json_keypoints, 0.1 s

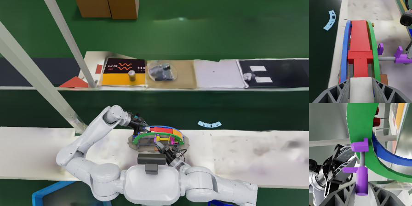R 267 -1 243, 71 70 8, 0 12 -99, 13. L 345 52 260, -1 -73 -68, -100 0 1, 26. Camera -124 -32 1317, 53 4 -85, 3 -100 -2
{"right": {"points": [181.6, -84.6, 232.6, 267.1, -2.9, 258.8, 267.1, 1.0, 226.5]}, "left": {"points": [346.4, 140.3, 341.9, 322.3, 52.5, 260.5, 368.1, 52.4, 260.0]}}

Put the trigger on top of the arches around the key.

{"right": {"points": [183.5, -85.1, 233.2, 269.1, -2.9, 253.5, 269.1, -0.5, 233.7]}, "left": {"points": [346.4, 140.0, 342.0, 335.0, 52.2, 260.3, 355.4, 52.2, 260.1]}}
